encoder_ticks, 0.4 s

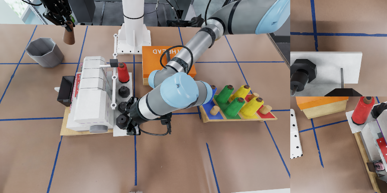R joints 34 -85 152 -103 112 -5, 270 -282 330, 8 20 -98, 97 -26 2, 31. L joints -50 -157 -46 -136 -136 -166, 681 -45 207, 1 -49 -87, 100 3 0, 60. Camera 801 6 705, -41 7 -91, 6 100 5
2434,1076,3778,876,3325,1990,31,1479,261,1526,496,498,157,60

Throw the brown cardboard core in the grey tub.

2396,657,3785,1158,3295,1934,0,1480,255,1533,493,499,156,20
